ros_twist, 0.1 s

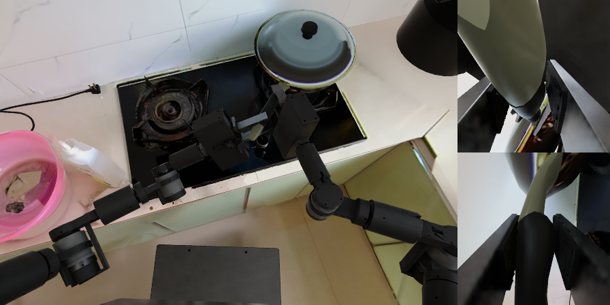R 573 -175 229, 94 32 -13, -17 8 -98, 24. L 474 -143 249, 30 -89 34, -32 -43 -84, 25. Camera 159 -76 832, 37 3 -93, 3 -100 -2

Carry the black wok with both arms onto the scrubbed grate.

right_twist: {linear: {x: 0.000, y: 0.000, z: 0.000}, angular: {x: 0.00, y: 0.00, z: 0.00}}
right_gripper: {position: 0.000}
left_twist: {linear: {x: -0.003, y: 0.003, z: -0.004}, angular: {x: 0.00, y: 0.00, z: 0.00}}
left_gripper: {position: 0.000}
